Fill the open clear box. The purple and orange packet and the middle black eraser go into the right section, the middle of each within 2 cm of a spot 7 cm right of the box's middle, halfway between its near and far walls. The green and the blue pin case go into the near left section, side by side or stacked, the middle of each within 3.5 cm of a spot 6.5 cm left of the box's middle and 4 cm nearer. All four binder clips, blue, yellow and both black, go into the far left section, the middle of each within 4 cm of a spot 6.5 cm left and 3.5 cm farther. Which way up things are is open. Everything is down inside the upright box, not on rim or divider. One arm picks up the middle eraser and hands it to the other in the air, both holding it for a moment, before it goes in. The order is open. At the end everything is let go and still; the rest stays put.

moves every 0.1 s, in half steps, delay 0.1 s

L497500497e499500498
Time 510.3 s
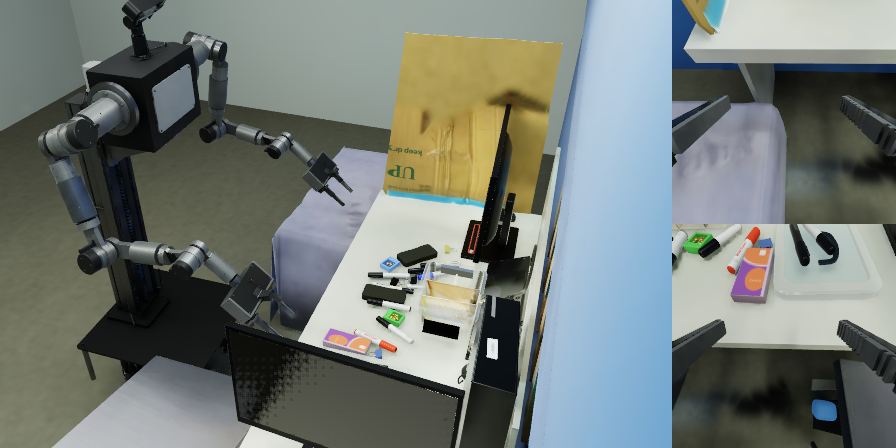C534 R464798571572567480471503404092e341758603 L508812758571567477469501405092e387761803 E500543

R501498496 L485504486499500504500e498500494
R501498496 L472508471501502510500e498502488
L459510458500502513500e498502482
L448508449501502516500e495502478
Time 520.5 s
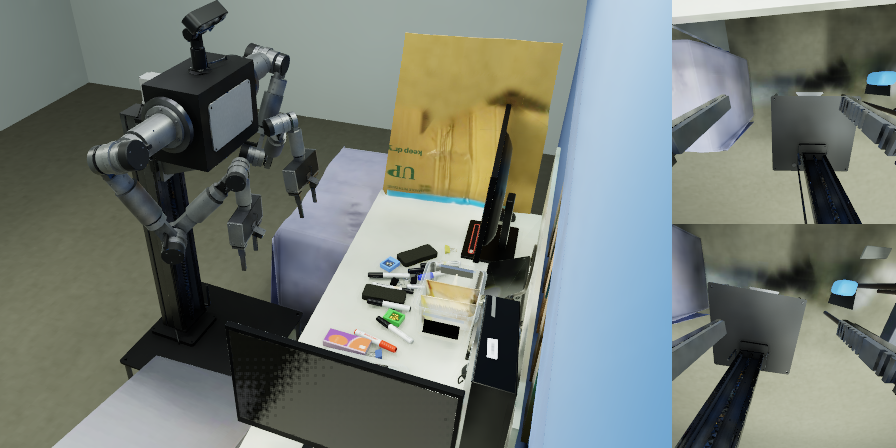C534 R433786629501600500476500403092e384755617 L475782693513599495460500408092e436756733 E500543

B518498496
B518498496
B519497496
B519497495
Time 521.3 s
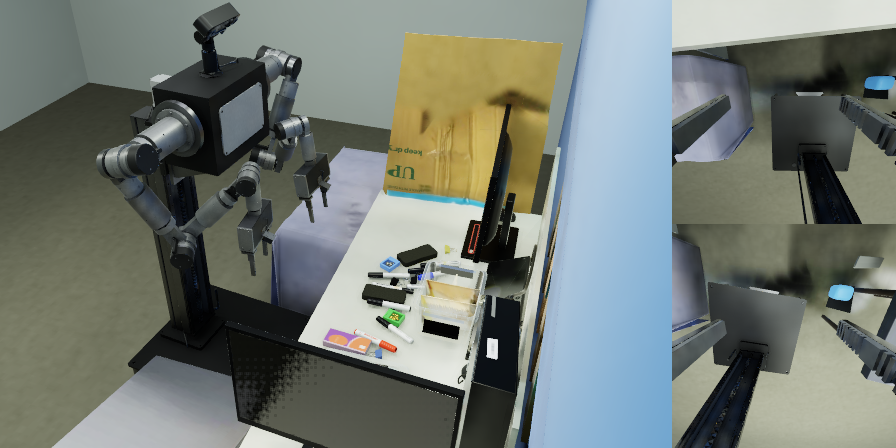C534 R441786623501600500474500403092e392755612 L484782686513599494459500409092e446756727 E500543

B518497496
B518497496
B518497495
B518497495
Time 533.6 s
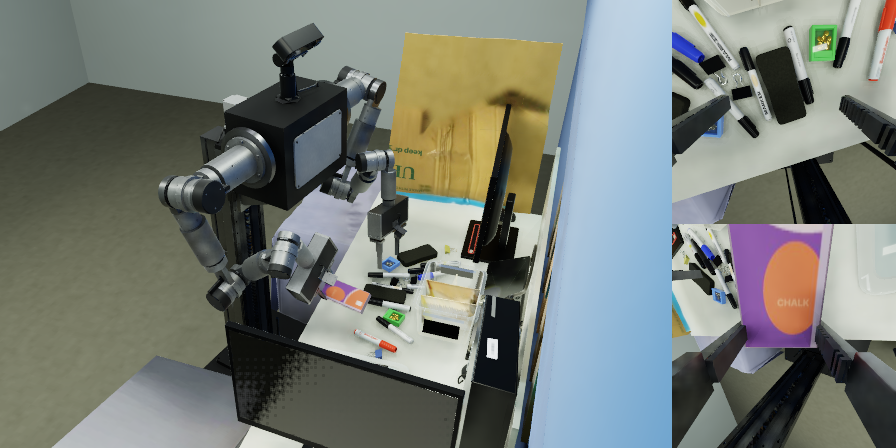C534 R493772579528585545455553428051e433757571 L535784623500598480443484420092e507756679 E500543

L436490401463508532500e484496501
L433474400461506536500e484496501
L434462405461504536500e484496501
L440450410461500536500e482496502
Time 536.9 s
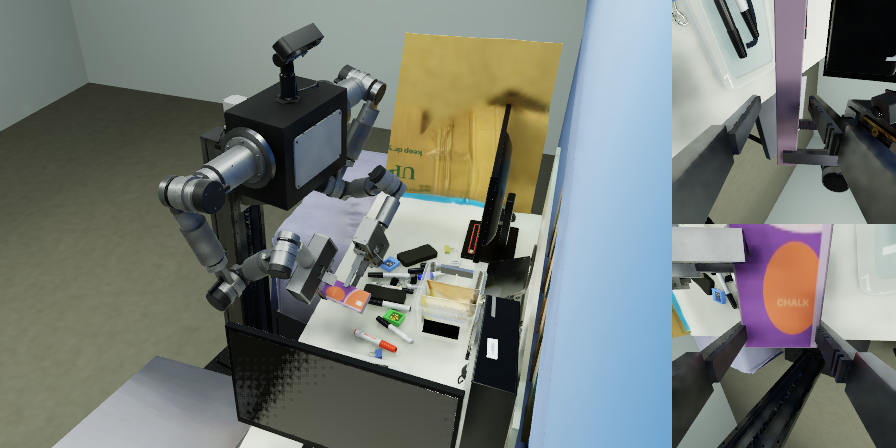C534 R493772579528585545455553428051e433757571 L505770576455553428474415454040e501756682 E500543

hold
L502500499500500500460e510504505
L502500499500500500460e510504505
L500502500502500499471
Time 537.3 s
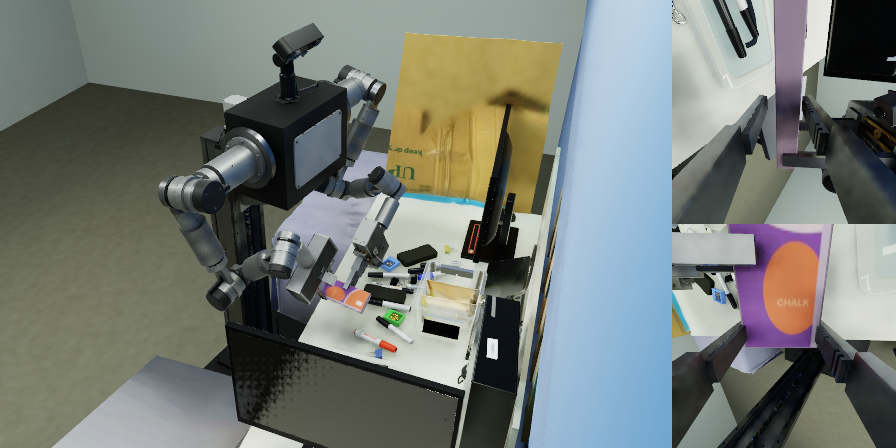C534 R493772579528585545455553428051e433757571 L505770575455553428474415454023e501756683 E500543

L500500500500500500484
L500500500500500500487
L500498500500500500487
L500498500500500500487
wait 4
R500498500500500500521
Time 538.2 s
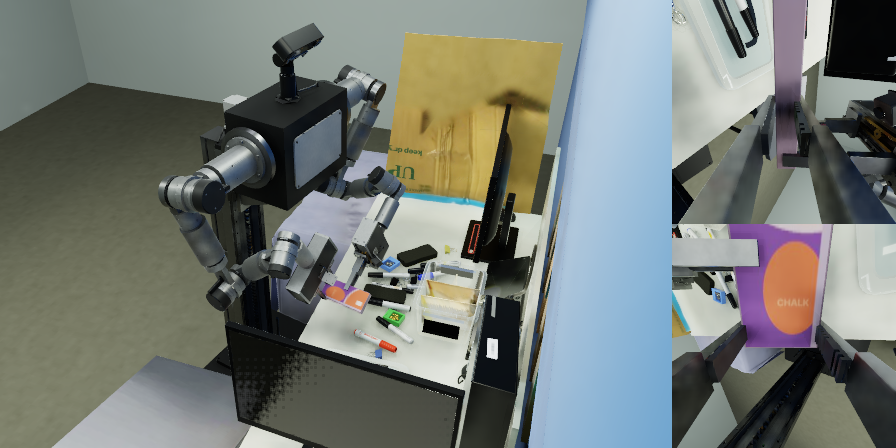C534 R493772579528585545455553428051e433757571 L505770575455553428474415454014e502756683 E500543

R500498500500500500521
R500500500500500500516
hold
hold
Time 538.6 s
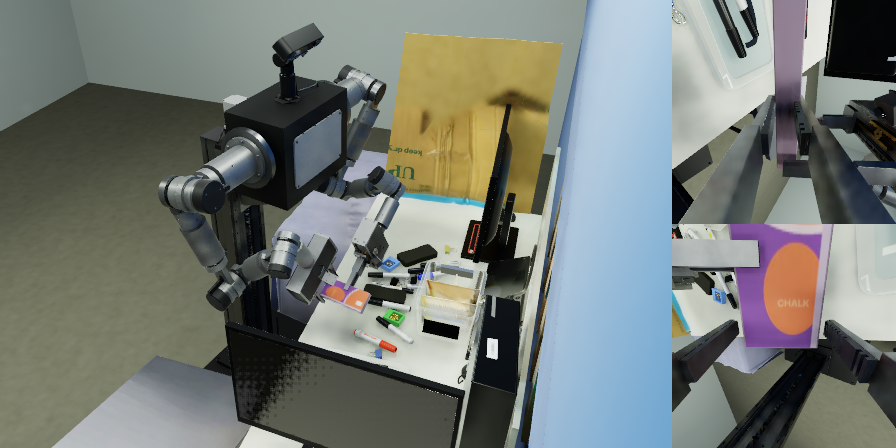C534 R493772579528585545455553428071e433757571 L505770575455553428474415454014e502756683 E500543

hold
hold
R497488495500500500521
R494478490500500500521
R493476488500500500511
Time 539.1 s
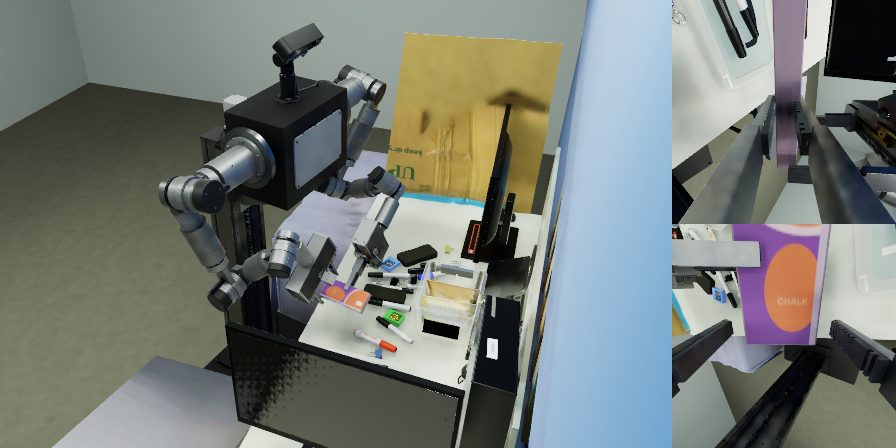C534 R492770578528585545456553428086e435756570 L505770575455553428474415454014e502756683 E500543

R493476488
R494476487
R494476487
R494480490e518500472
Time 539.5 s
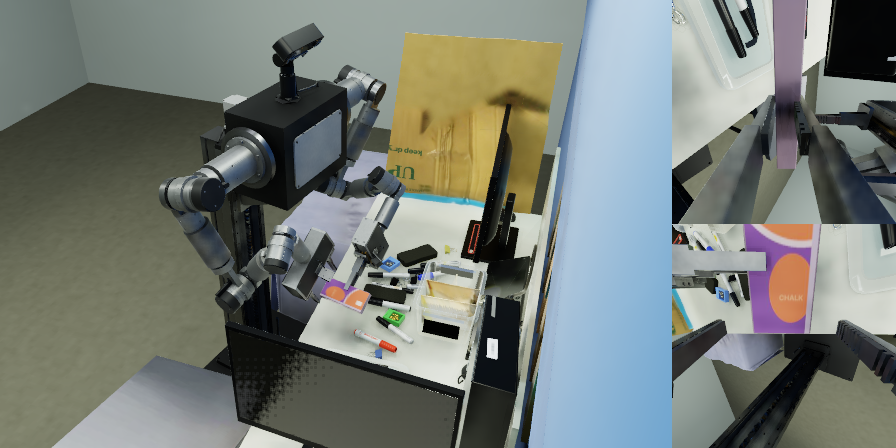C534 R491765576528585545456553428091e440756567 L505770575455553428474415454014e502756683 E500543

R497490495e505502478
hold
hold
hold
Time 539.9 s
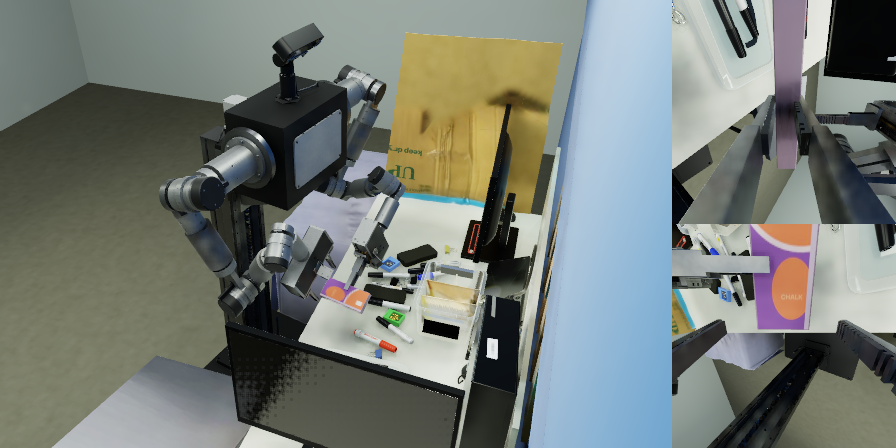C534 R490763575528585545456553428091e442756564 L505770575455553428474415454014e502756682 E500543

L503504498502500499490e505500497
L514516492508502495490e523498484
L528526485516504492490e546494464
L547534480523506488490e565486450
L567536479528504485490e582476439
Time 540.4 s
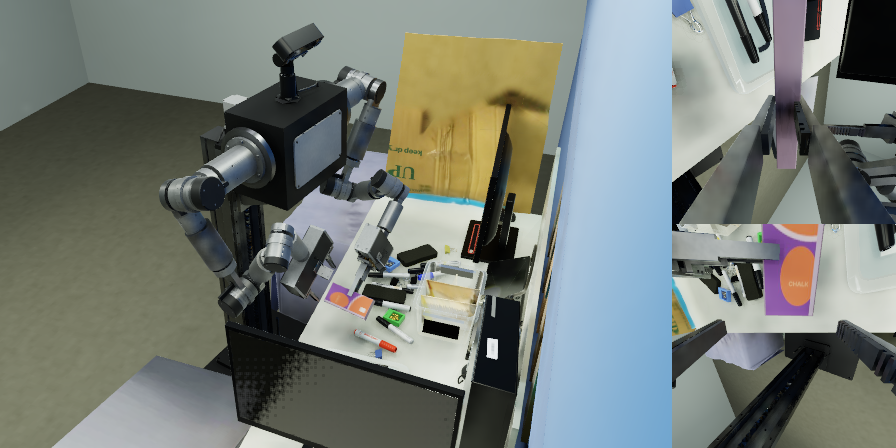C534 R490763575528585545456553428091e442756564 L509775573456562435469421447014e509755677 E500543

L586530479533500482490e592466431
L603520483537498480490e596450426
L616504489537494477490e596436426
L623488497537490477490e590426430
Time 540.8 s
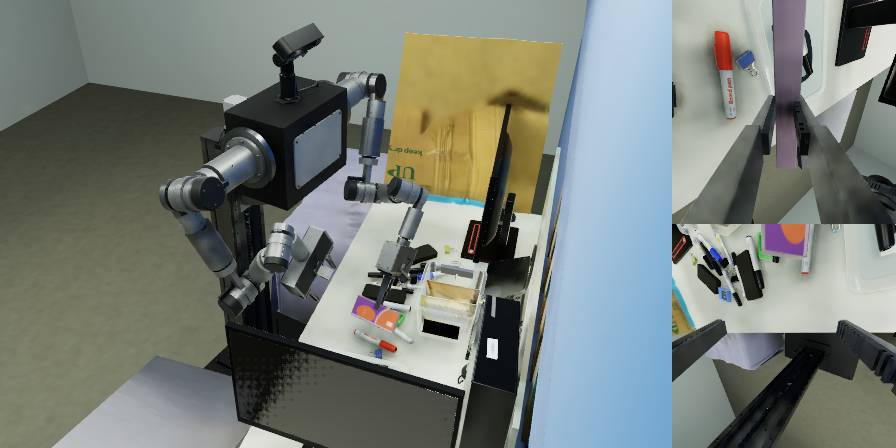C534 R490763575528585545456553428091e442756564 L528782570466582454460443428014e528747663 E500543

L624472503536486478490e582418435
L618458509533484477490e571414444
L603450514528484480490e558418452
L584448514523486484490e543428464
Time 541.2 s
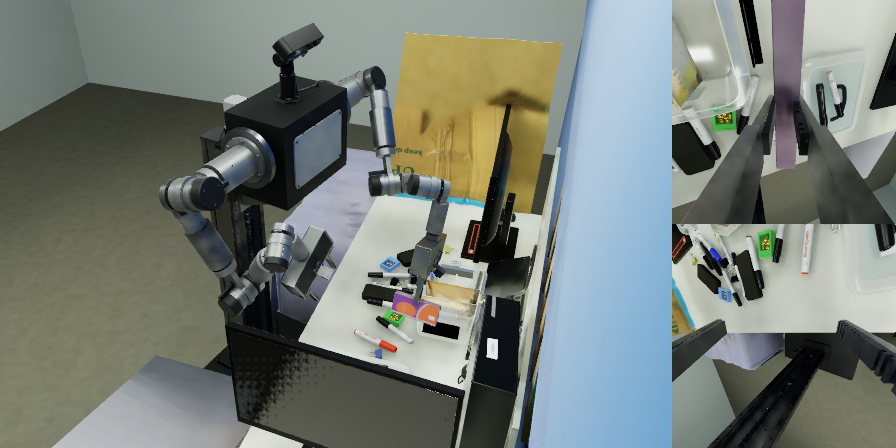C534 R490763575528585545456553428091e442756564 L554776572484596475462471412013e544731651 E500543

L561458511516488488490e529444475
L535472507509494492490e515468486
L513488502e506486494
hold
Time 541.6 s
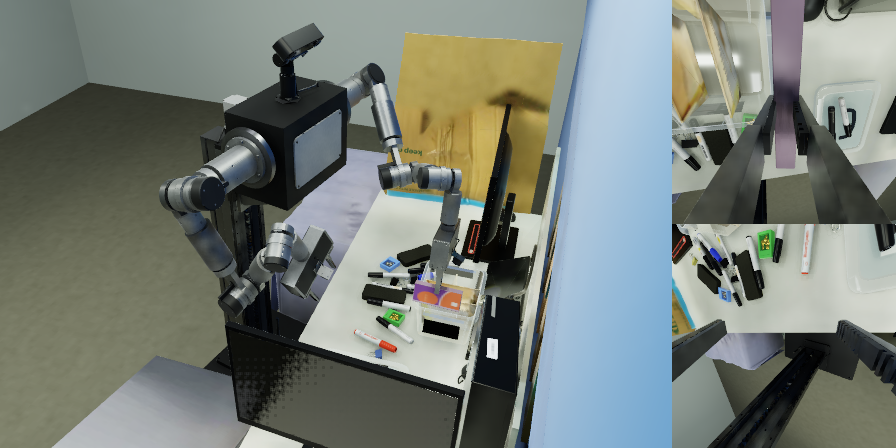C534 R490763575528585545456553428091e442756564 L565769574493599485467484407013e550720645 E500543

hold
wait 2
L519510519505498497490e499504503
L551530555516494492490e499508506
L552532562521494492490e499508506
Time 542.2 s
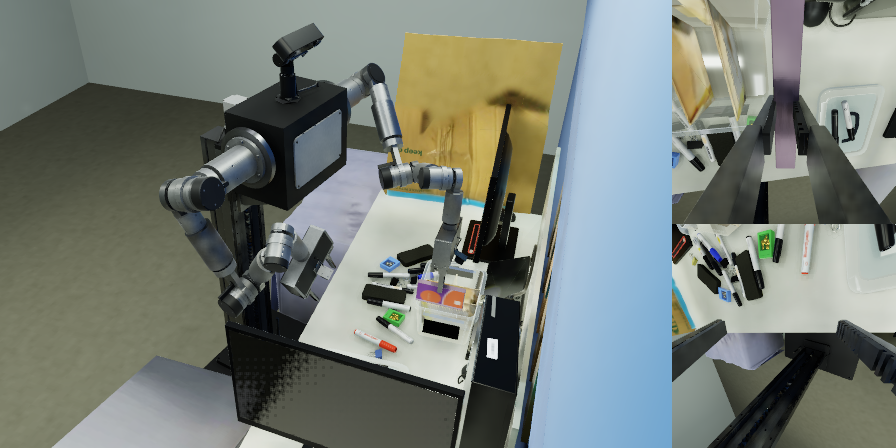C534 R490763575528585545456553428091e442756564 L568770577496599488467487406013e550720645 E500543

L523514530510498496490e501502502
L505502504
hold
hold
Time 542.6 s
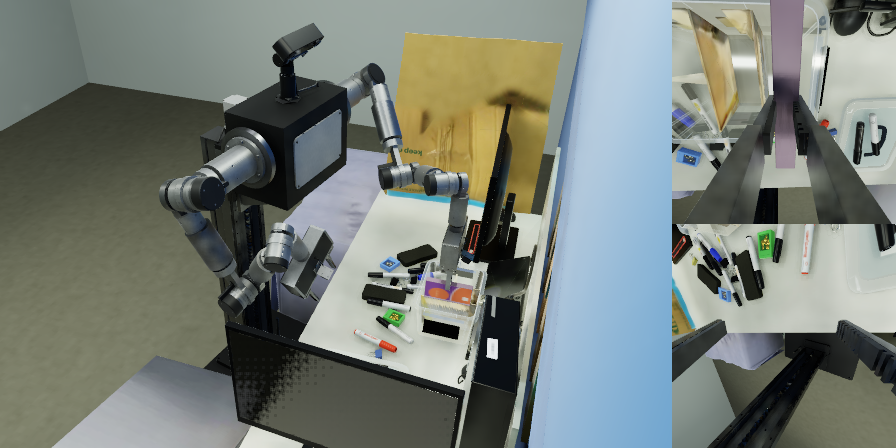C534 R490763575528585545456553428091e442756564 L573773583498600495469495405013e550721646 E500543

hold
L501514497e498502501
L503550489e495508503
L502592485e492514505
L500618488500498500490e489520509
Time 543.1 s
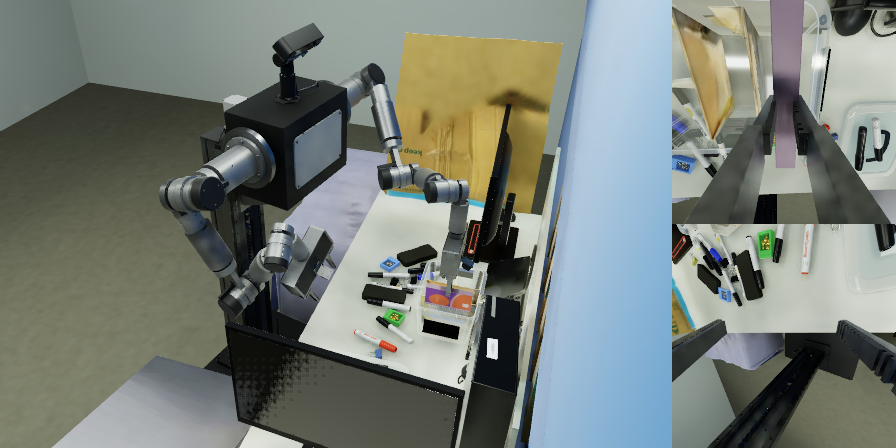C534 R490763575528585545456553428091e442756564 L574781581498600495469495405012e549723647 E500543

L499624494e488520507
L495608503e490514506
L495568503e493508504
L498526501e497500499
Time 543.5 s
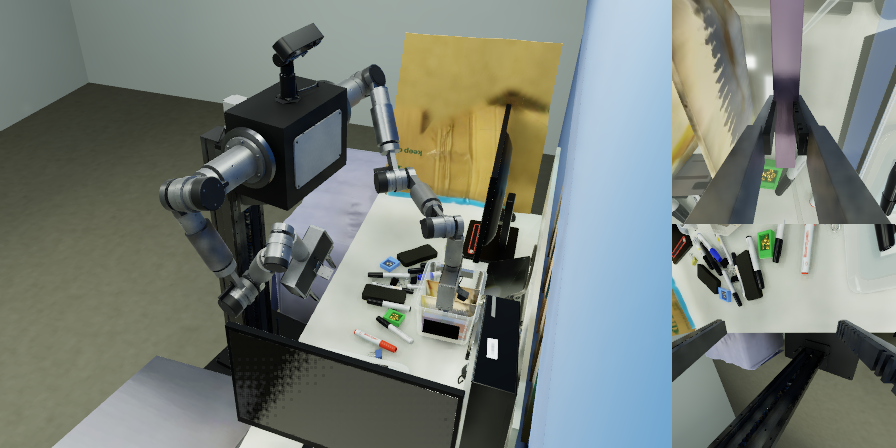C534 R490763575528585545456553428091e442756564 L573805581498600495470495405012e547727649 E500543

hold
hold
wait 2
L500498500502500499514
L500498500500500500513
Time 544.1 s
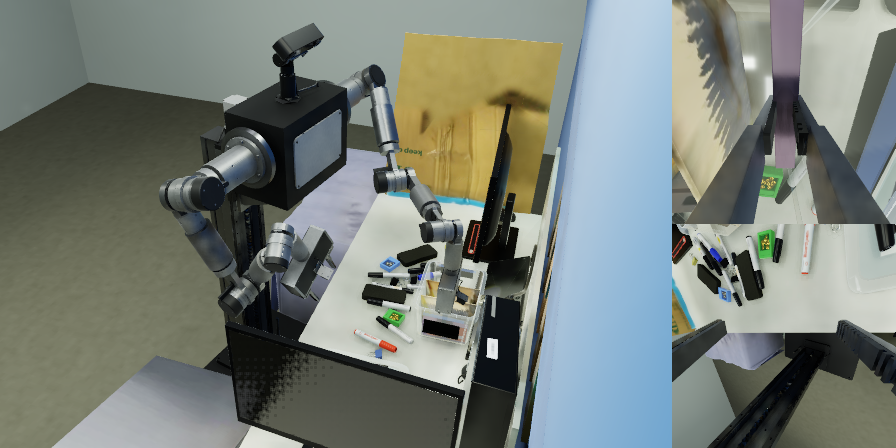C534 R490763575528585545456553428091e442756564 L573806581499600495470495405014e547727649 E500543

L500500500500500500508
hold
hold
hold
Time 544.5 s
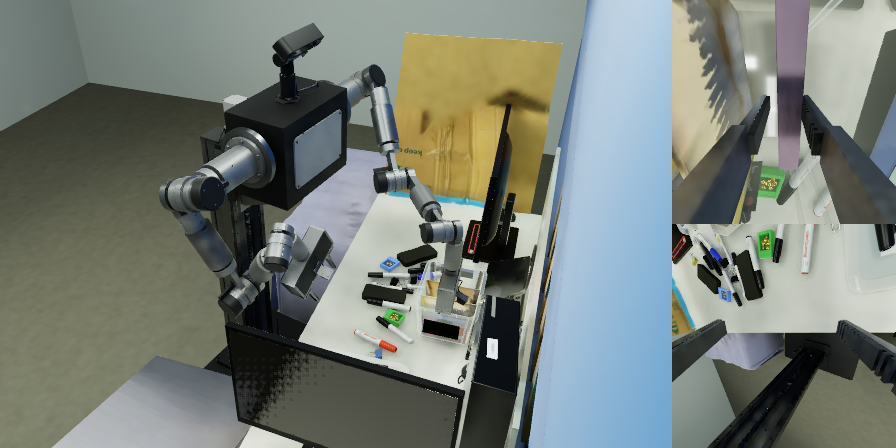C534 R490763575528585545456553428091e442756564 L573807581499600496470495405025e547727649 E500543

L500486500
L501476502
L499474503
L499472503
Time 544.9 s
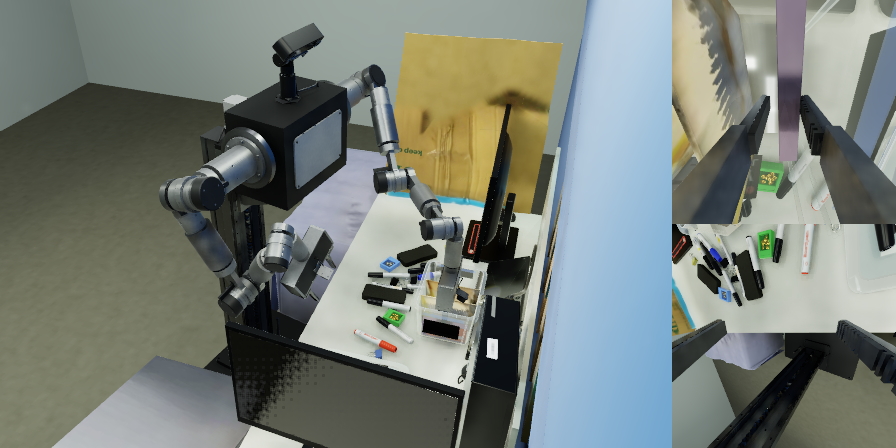C534 R490763575528585545456553428091e442756564 L573803581499600495469495405025e547727649 E500543

L501472502
L500472500
L500478500
L501478502e517496504
